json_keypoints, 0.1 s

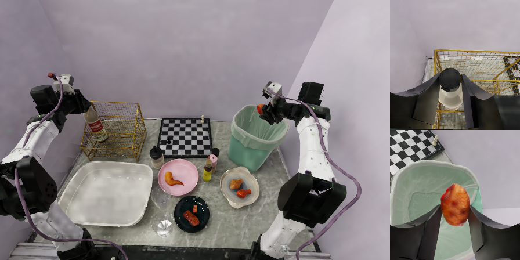R 481 -355 337, 75 51 -42, 66 -60 45, 42. L 535 449 310, 98 0 -22, 1 -100 1, 32. Camera -99 -64 803, 70 0 -71, 3 -100 2
{"right": {"points": [390.8, -415.8, 387.4, 460.7, -336.1, 323.1, 501.7, -373.5, 351.5]}, "left": {"points": [417.9, 448.4, 336.6, 535.1, 422.6, 310.8, 534.9, 474.6, 310.1]}}

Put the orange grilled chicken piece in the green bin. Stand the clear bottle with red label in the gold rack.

{"right": {"points": [390.6, -415.7, 388.7, 474.4, -348.8, 334.0, 487.6, -360.8, 343.1]}, "left": {"points": [411.4, 441.7, 320.1, 530.1, 433.3, 301.7, 529.8, 453.3, 301.7]}}
